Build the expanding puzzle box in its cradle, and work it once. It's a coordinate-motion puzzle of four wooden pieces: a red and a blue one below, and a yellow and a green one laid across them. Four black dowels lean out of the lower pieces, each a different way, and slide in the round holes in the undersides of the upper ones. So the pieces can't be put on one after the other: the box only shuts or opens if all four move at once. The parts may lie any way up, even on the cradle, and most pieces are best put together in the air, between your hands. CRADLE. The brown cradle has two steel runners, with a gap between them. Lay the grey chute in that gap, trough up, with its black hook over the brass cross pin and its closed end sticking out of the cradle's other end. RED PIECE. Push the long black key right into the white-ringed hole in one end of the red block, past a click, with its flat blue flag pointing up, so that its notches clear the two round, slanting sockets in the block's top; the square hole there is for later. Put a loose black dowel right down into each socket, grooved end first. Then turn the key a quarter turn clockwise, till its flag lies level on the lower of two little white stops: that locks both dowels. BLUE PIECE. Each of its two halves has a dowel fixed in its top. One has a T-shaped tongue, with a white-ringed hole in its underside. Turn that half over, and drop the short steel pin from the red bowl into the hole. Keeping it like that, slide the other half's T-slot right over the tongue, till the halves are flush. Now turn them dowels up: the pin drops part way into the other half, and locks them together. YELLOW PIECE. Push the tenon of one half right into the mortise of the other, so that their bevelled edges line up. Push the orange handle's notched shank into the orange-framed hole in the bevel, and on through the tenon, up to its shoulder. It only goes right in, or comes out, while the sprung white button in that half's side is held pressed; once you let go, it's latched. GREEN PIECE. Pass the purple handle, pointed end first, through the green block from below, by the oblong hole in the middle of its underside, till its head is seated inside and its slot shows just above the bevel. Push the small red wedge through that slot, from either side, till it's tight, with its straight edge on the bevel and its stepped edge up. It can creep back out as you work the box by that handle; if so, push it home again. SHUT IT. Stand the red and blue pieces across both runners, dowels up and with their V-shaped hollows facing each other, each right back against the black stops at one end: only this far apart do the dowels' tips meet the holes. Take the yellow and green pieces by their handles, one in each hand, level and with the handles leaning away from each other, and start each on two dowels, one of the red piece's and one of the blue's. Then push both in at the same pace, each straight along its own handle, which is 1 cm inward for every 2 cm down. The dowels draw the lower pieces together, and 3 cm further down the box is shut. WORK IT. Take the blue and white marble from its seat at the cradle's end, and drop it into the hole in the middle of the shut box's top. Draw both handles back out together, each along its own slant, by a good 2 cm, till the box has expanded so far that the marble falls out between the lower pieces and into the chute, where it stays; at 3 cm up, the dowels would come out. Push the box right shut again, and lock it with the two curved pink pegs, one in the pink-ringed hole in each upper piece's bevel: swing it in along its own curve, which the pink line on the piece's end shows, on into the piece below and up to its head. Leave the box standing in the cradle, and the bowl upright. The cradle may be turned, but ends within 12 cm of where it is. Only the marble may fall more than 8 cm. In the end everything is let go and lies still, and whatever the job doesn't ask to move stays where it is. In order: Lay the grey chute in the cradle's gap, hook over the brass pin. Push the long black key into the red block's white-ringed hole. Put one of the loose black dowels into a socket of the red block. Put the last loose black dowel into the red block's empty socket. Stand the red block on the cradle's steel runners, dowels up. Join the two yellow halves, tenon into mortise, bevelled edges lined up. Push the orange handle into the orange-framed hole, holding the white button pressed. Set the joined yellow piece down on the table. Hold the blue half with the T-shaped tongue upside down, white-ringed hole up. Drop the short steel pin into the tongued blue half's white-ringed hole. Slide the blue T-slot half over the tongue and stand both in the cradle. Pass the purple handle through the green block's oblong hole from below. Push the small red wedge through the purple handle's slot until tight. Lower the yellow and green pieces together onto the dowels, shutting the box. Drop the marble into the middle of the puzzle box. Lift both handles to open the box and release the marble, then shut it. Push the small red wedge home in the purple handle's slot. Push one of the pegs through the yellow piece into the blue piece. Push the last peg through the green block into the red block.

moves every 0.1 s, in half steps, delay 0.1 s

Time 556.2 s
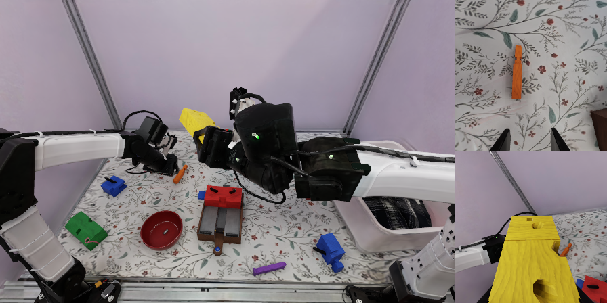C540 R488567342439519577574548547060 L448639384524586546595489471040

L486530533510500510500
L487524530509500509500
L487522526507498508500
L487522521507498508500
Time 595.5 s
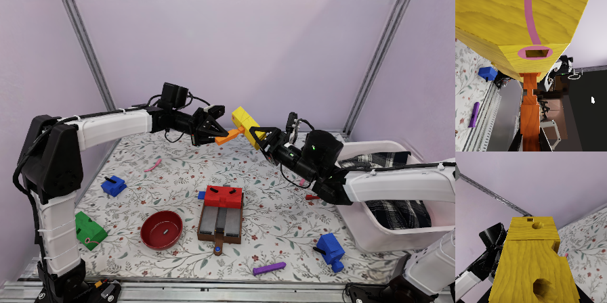C540 R518590377430490571533584544060 L497590369592508462501402482015

R487512489498492497490 L486512499
R488512491498494497490 L487512501
R491512491498494497490 L488512502
R491512491496494497490 L488512502
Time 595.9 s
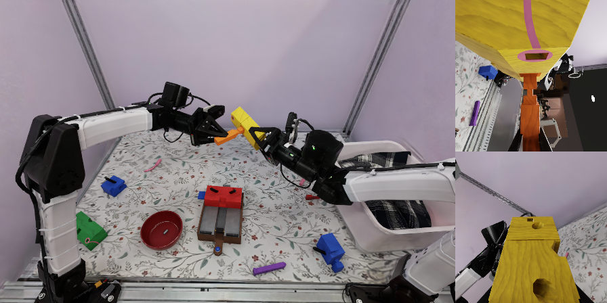C540 R518590377429490570533584544060 L497590368592508461501402482015

R491512491496496497490 L488512502495500503490
R492512493496496497490 L490510503495500503490
R492512493496496497490 L489512504495498503490
R492512493496496497490 L490512503
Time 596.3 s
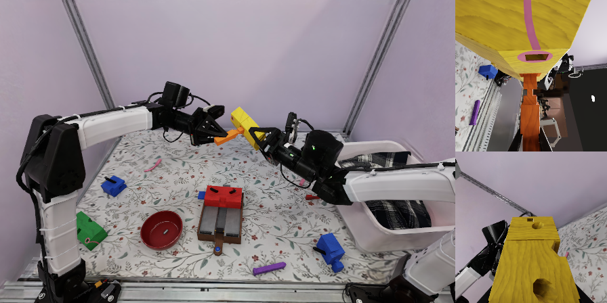C540 R518590376429490570532584544060 L497590368592509461502402482015

R492512493496496497490 L490512503
R492512493496496497490 L490512503
R492512493498496497490 L490512503
R492512493498496497490 L490512503
R493512495496496497490 L490512503
R493512495 L490510503
R493508495 L491508505
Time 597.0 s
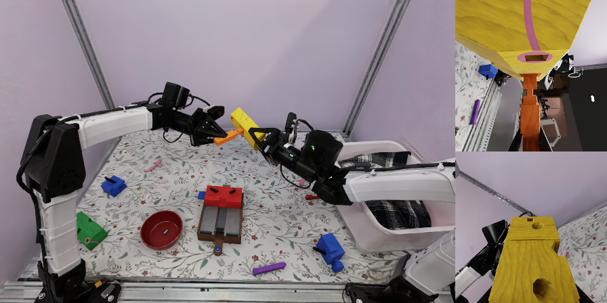C540 R517591376429491570533584544060 L496590368592508461502402483015

R495508496 L493506504
R495506496 L493506504
R495506496 L493506504
R494508494 L493506504
R495506496 L493506504
R495506496 L493506504
R495504496 L494504506
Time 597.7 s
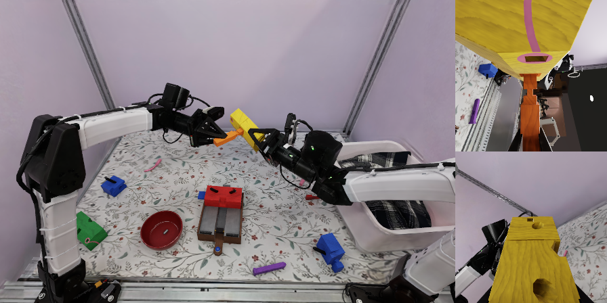C540 R517591376429492570533584544060 L496591368591508460502401484015

R495502496 L496502505
R496502497 L496502505
R496502497 L496502505
R496502497 L496500505
R496500497 L496500505
R496500497 L496500505
R496500497 L496500505
R496500497 L496500505
R496500497 L496500505
R496500497 L496500505
R496500497 L496500505
R496500497 L496500505
R496500497 L496500505
L498500501
R496500497 L502500499500500500490
R494500497 L503500498
R492498493 L505498497
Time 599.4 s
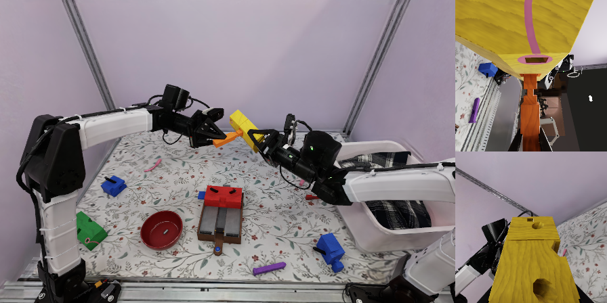C540 R517592376428493569533584543060 L496592368591508460502401484015

R492498493 L508498498
R492498493 L509496500
R489498492 L511496499
R488498491 L512496500
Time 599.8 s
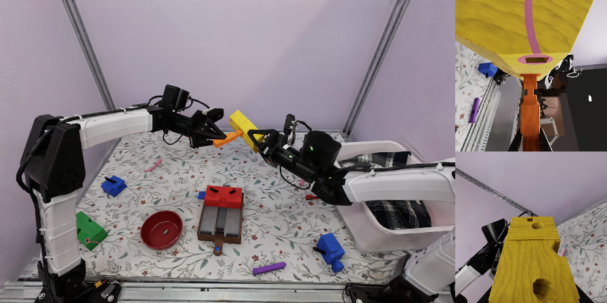C540 R517592376429493570533584543060 L496592368591508460502401485015

R488498491 L514496501
R485498490 L515496503
R485498490 L515496503
R484498488 L515496503
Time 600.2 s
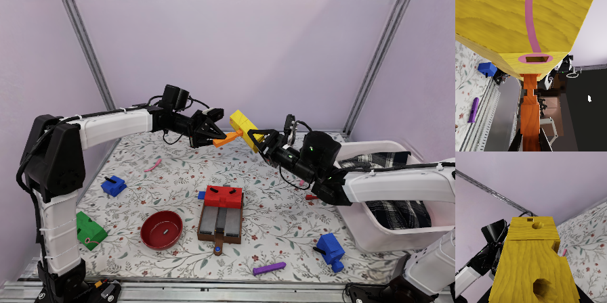C540 R517592376429493570533584542060 L496592368591507460502401486015

R484498488 L515496503
R485498490503496498490 L515496503
R484498488503494498490 L515496503
R484498488503494498490 L515496503
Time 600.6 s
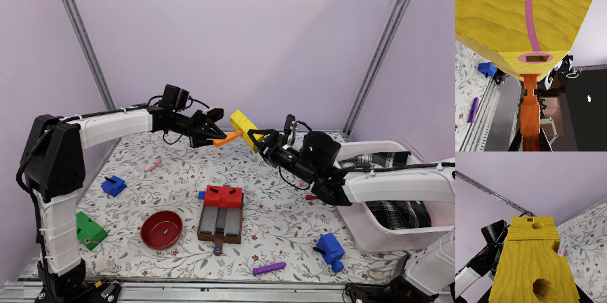C540 R517592376429493571533585542060 L496591368591507460502401486015

R484498488503494498490 L515496503
R484498488503494498490 L515496503
R484498488503494498490 L515496503
R484498488503494498490 L515496503
R485510490500494496490 L515490498505502497490
R485522490498496492490 L515482494506504494490
R487536493494496490490 L515476489509506492490
R491548496492498486490 L513470486512508489490
R488548495492496486490 L513470486513508490490
R489556497490496483490 L514466483514510488490
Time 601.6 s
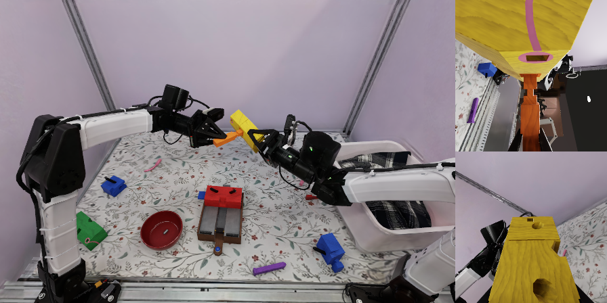C540 R517592376430493571533585542060 L496591368591507460502401486015

R489564497488496482490 L512460480516510487490
R489570497486496478490 L512458477515512485490
R489570497486496478490 L513458479515512485490
R489576497485496477490 L511454475516512484490
